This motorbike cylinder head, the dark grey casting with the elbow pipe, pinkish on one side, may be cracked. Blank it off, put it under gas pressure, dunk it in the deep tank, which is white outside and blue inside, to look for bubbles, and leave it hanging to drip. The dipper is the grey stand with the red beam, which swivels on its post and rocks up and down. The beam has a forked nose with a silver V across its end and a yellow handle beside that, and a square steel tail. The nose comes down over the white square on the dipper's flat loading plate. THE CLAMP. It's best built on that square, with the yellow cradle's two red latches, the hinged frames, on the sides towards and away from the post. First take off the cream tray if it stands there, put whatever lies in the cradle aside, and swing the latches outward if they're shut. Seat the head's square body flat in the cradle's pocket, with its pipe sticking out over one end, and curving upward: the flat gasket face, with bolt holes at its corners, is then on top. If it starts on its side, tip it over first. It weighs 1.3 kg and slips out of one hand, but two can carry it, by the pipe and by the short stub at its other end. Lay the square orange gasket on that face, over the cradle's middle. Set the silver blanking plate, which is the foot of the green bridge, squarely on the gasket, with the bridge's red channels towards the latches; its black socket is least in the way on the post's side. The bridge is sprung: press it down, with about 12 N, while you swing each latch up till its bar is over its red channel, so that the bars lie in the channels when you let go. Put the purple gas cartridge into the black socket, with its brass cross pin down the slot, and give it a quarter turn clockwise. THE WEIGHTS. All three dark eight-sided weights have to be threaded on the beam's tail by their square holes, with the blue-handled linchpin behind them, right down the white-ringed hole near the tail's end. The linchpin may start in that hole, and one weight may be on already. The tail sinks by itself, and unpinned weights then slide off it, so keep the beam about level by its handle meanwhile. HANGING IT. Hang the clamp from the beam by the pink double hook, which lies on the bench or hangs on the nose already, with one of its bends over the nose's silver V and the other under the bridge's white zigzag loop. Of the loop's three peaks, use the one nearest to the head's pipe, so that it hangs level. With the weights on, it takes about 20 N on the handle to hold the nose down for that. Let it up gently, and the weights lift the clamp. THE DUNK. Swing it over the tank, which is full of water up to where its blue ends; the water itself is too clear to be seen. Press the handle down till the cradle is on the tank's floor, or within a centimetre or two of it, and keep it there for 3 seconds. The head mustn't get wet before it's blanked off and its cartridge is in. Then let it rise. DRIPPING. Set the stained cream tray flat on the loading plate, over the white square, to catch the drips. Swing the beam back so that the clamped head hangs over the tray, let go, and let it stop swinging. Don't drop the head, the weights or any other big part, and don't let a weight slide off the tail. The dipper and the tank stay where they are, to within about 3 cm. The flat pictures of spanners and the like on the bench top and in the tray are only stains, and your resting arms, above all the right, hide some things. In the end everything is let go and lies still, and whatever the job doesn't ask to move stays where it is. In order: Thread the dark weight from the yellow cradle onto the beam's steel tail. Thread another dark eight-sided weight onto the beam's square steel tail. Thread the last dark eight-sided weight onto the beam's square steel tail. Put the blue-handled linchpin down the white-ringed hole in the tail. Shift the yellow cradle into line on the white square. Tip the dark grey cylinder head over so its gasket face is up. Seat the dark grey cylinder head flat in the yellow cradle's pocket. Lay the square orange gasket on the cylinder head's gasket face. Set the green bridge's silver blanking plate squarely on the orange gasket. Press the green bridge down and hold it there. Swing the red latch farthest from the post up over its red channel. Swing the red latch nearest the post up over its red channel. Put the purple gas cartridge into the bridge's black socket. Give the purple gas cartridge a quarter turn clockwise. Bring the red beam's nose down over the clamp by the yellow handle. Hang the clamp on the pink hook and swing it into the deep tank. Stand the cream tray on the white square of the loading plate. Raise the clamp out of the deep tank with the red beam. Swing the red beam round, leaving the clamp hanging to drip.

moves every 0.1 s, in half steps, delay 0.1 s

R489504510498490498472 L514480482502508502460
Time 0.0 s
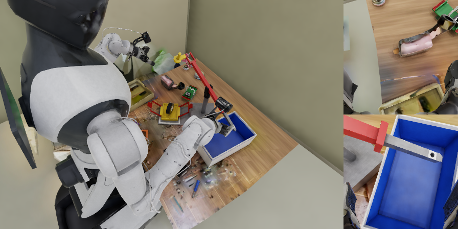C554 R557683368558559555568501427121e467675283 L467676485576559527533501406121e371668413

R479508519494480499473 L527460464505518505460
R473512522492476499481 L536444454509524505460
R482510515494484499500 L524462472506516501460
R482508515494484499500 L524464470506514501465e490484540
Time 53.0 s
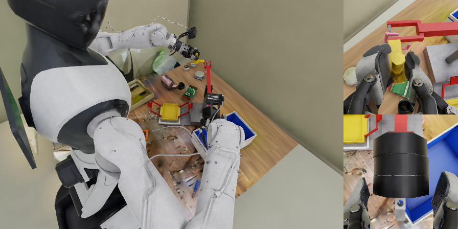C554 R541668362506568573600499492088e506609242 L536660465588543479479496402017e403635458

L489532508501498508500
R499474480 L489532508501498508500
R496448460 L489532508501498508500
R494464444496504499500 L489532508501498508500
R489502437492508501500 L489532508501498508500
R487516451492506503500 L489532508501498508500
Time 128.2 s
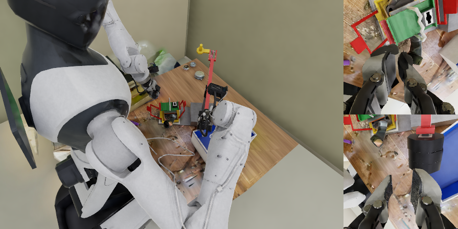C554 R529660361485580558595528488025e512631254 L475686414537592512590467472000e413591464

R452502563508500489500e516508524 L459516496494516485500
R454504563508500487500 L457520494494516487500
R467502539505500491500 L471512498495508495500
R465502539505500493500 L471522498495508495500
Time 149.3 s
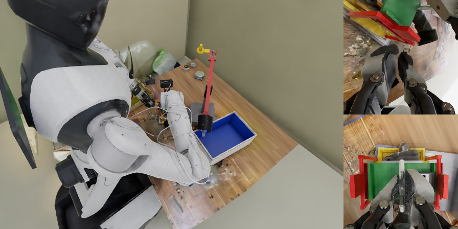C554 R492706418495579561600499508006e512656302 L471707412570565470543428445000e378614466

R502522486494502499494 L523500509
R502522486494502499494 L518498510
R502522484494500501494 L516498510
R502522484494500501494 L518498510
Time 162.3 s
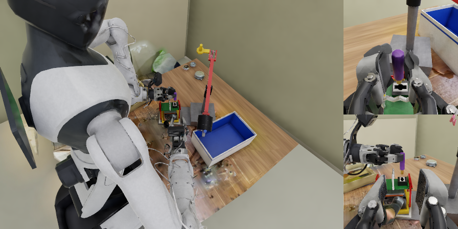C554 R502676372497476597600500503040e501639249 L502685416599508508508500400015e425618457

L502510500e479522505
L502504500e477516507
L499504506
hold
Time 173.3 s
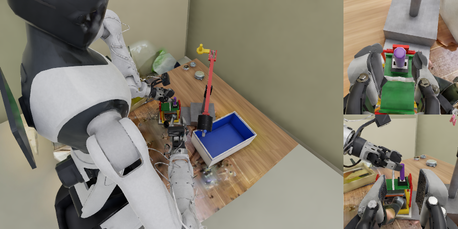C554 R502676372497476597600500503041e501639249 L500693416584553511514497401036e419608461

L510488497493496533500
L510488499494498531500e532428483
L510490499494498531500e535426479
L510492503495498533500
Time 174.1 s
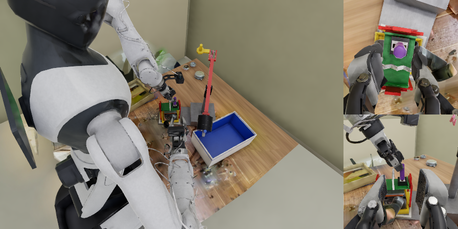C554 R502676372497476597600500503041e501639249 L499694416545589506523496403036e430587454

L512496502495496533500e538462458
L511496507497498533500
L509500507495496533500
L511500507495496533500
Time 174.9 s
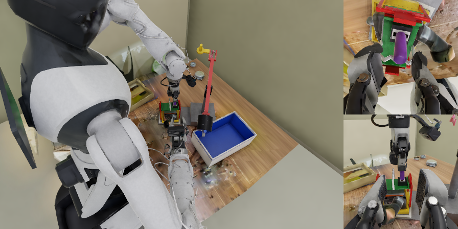C554 R502676372497476597600500503041e501639249 L500695416500600499528499404036e444582440

hold
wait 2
L502506498502502500500
L503510495502502498500
L505510493501502496500
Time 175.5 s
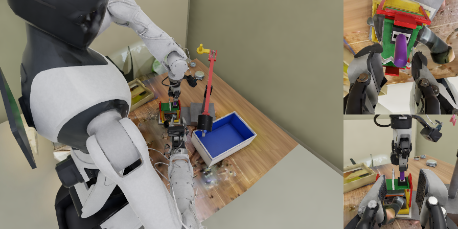C554 R502676372497476597600500503041e501639249 L501696416499600499528500404036e445583439

L501506496500502498465
L500502498500502500465
L500500500500500500477
L502500500500500500483
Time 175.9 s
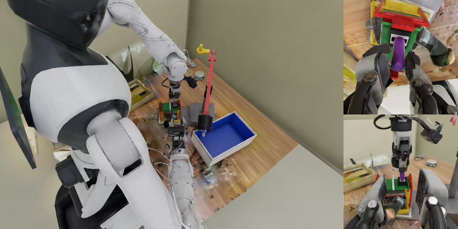C554 R502676372497476597600500503041e501639249 L501697415500600499528499404018e445584439

L502500500500500500483
L500500500500500498483
hold
hold
L502500500500532500490
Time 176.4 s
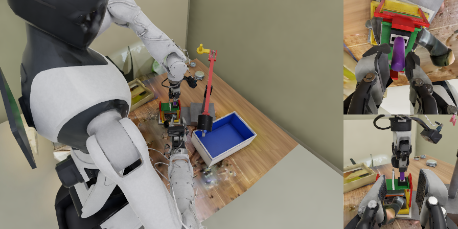C554 R502676372497476597600500503041e501639249 L501697415500600499528499404018e445583438

L502500500500566500490
L500500500500578500490
L498500500500576500490
L498500500500576500490e498502502
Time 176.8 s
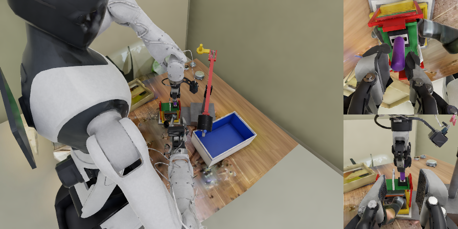C554 R502676372497476597600500503041e501639249 L502697415500600499476499403018e446582436

L498500500500576500490e497506507
L498500498498574500490
L498500498500576500490
L498500498500576500490
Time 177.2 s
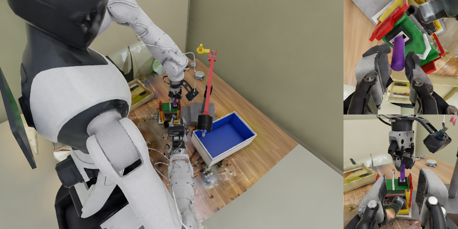C554 R502676372497476597600500503041e501639249 L502697414500600499433499426018e446582436

L498500498500576502490e497508508
L496500499500576502490e492514517
L497502496496574501490
L495502497496542501490
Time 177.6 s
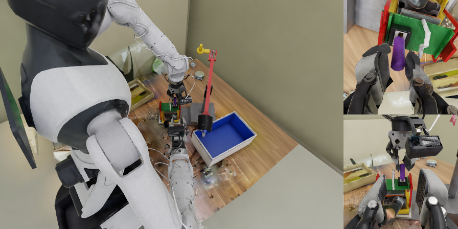C554 R502676372497476597600500503041e501639249 L502697414500600500402500481018e446582437

L496500499498510502490
L496496499
L496494499
L496494499
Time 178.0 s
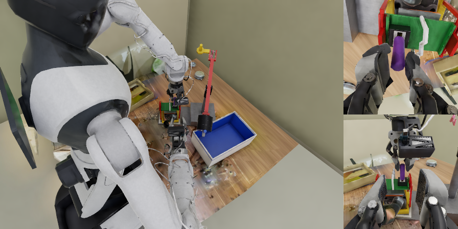C554 R502676372497476597600500503041e501639249 L502696414499600500401499485018e446583437

L496496499
L496496499
L498496498
hold
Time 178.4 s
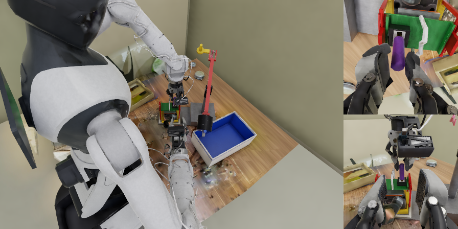C554 R502676372497476597600500503041e501639249 L501696413498600500401498486018e446582437

hold
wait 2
L502498500500500498517
L502498500500500498517
L504498499500500498514
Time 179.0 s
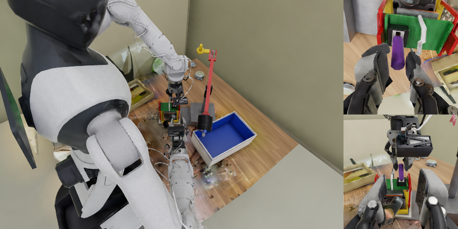C554 R502676372497476597600500503041e501639249 L502695413499600499401499486031e445582437

L498506500
L496506501
L496504501
L498502500
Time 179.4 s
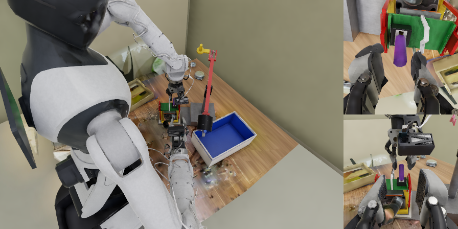C554 R502676372497476597600500503041e501639249 L502696413499600499401499486034e445581438

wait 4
L496472499496494499500
L492442499492488497500
L498450502495492495500
L492472503489486493500
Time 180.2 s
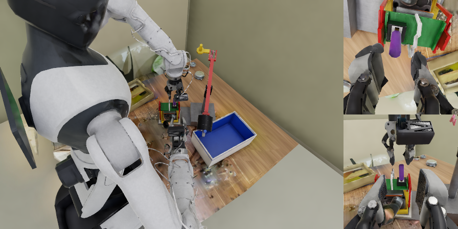C554 R502676372497476597600500503041e501639249 L501689413501600496402500480034e441578441

L480484499480478491500
L478488501476472489500
L475494497477472491500
R510486525500504502500 L478496499481474493500e448514548
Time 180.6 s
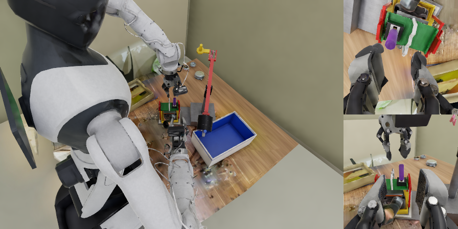C554 R502676372497476597600500503041e501639249 L498687413508598483406502466034e434576447

R520474552498508502500 L480498501483478492500e451516541
R523460565500510502500 L483498496483482492500
R514470542502506500500 L490498497490490497500
R514472540502506502500 L488500498490488497500
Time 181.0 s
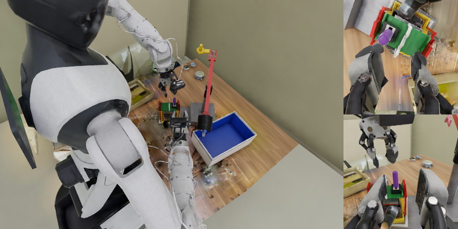C554 R506671381503477597600502498041e502643252 L494686414517595473413502451034e424579455

R520472554498508502500 L488498498487484494500
R522460566500508502500 L482500501485482494500
R514470542 L488500498490488497500
R514472540502506500500 L488500498490488497500
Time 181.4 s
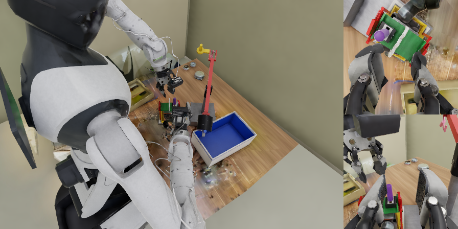C554 R509666391508479597600503493041e502647257 L492686414523592467418500442034e418580459

R520472554498510502500 L488498498487484494500
R522460566500510502500 L484498500483480494500e451522525
R514468542 L488500498490488497500e466518517
R516470540500506502500 L490498497489488495500
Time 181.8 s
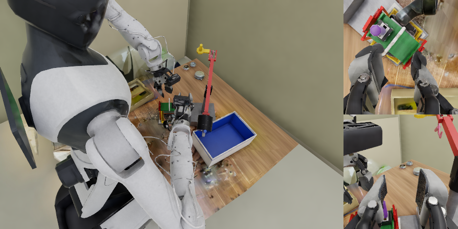C554 R513662401513480597599504487041e502652263 L489686414530588462425497434034e411583463

R522472553498508502500 L490496497487484494500
R522458566500508502500e495538553 L484500500485480494500
R516472540502506502500e493526535 L488500498489488495500
R518474540502508502500 L486500498489490495500
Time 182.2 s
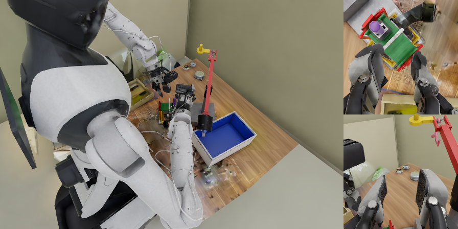C554 R516656411519481596598506482041e503657271 L487685414538583459432495427034e404586465

R522476553498510502500 L488498500487484494500
R522462566498508502500 L484500500485480494500
R514474540 L488500498490488497500
R516474540500506500500 L488500498490488497500
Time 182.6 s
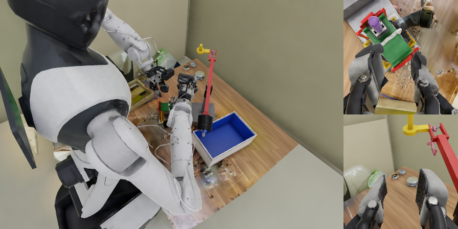C554 R520651421524483596597507477041e503661281 L485685415545578456440491421034e397589467

R520476554498510502500 L488498498485484494500
R520464566500510502500 L482500499483482494500
R512476543 L486500500490488497500
R514476540500504502500 L488500500492488497500
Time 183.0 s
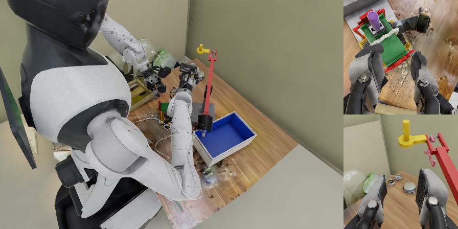C554 R523647430530484594595508471041e504663290 L483685415552572455447486416034e391591468

R522476553496508503500 L488498500487484494500
R523464565498510502500 L484500498483482494500e454528501
R512474543e495504549 L488500500490488497500
R512478539500504500500e492502546 L492498499492488497500
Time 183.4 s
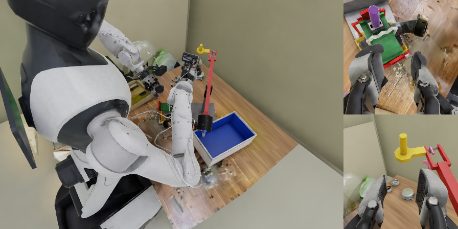C554 R527642441535486593594509466041e505663303 L480685415560566455456480413034e384595468

R518482540498506502500 L492496499489488495500
R518476542498508502500 L490500497489488495500
R515478536500506502500 L490500499492490497500
R510482529500504500500 L492500497493492497500
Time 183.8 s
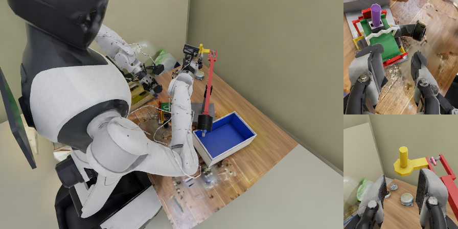C554 R530639448538487591592510463041e504662310 L479684415565561455462476411034e380597468

R509490519 L494500499496494499500
R505494509 L488500500490488497500
L486498500485482494500
L482502501483482494500
